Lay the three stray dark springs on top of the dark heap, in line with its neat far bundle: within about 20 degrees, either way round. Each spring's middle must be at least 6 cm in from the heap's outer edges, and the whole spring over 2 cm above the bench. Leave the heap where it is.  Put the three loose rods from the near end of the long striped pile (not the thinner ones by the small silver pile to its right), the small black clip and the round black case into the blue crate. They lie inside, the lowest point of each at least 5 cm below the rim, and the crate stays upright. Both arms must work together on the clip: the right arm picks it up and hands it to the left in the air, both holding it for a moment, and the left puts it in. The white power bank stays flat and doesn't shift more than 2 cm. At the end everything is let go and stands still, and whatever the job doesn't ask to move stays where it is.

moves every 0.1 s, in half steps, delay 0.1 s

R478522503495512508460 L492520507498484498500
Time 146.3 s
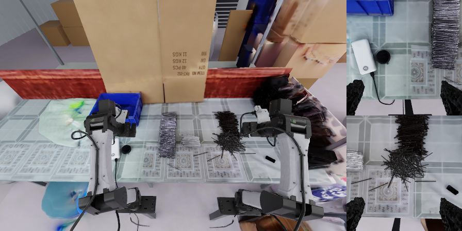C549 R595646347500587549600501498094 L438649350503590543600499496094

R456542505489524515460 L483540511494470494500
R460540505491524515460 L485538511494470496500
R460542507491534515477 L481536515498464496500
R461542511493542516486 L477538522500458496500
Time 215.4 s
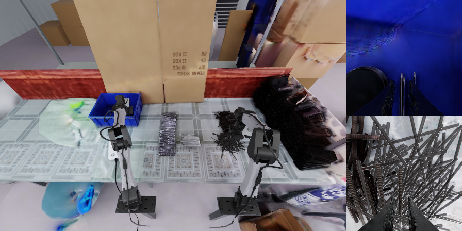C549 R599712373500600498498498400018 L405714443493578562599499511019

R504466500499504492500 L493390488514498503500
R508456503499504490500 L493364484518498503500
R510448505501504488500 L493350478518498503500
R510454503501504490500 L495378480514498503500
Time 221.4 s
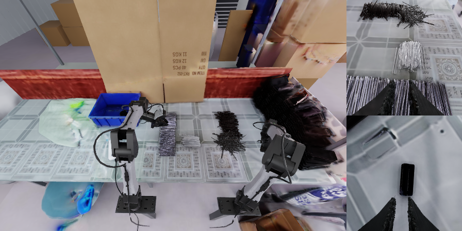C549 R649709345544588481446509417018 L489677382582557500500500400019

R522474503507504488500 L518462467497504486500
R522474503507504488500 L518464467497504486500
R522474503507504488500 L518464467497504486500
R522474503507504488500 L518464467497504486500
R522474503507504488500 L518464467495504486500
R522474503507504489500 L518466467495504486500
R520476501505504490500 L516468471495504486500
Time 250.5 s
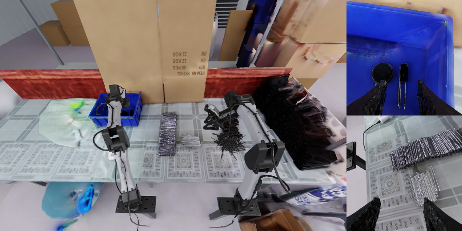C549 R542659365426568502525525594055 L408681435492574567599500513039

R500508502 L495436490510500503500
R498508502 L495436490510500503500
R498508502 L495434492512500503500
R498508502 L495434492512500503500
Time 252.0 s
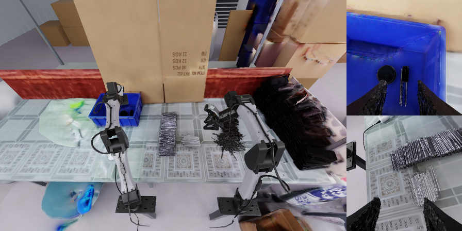C549 R542659365426568502525525594055 L408673433490571569599500513039

R500508502 L500500504
R500508502 L500500504
R498508502 L500500504
R498508502
R500506502
L500500504
hold
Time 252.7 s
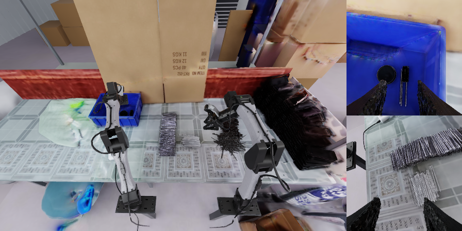C549 R542659366426568501525526593055 L408672434490571570599501513039

hold
hold
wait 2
L502504500
L502504500
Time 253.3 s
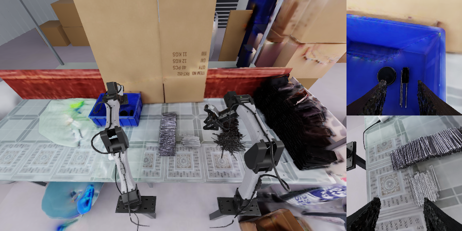C549 R542660366426568501525526593055 L408672434490570570599501513039

L502504500
hold
hold
hold
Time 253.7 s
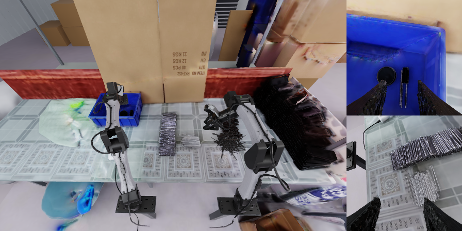C549 R542660366426568501525526593055 L408672434490571570599500513039

done
